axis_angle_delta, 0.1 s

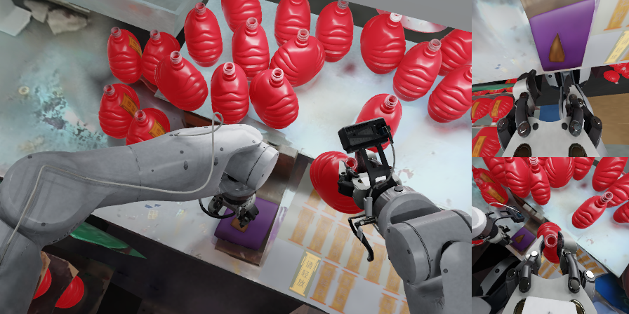R 547 -110 305, 63 44 -64, 58 -82 0, 24. L 444 77 113, -14 4 -99, -24 -97 0, 50. Camera 197 -13 1037, 38 13 -92, 32 -95 0

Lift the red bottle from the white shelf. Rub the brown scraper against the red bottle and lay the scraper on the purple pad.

right position: -0.2 0.3 0.0; rotation: -0.23 0.01 0.97 0.4; gripper: 0.0
left position: 0.2 2.6 2.8; rotation: -0.27 -0.79 0.55 3.7; gripper: 5.1
